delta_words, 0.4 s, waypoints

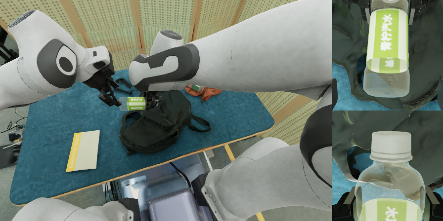R -93 579 390, -33 94 -10, 29 0 -96, 49. L -191 482 361, 33 94 10, 29 0 -96, 85. Camera 808, 0 86 51, 100 0 0

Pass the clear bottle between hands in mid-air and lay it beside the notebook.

R right 0 close 40 L right 26 down 70 away 7 tipaway 0 close 1
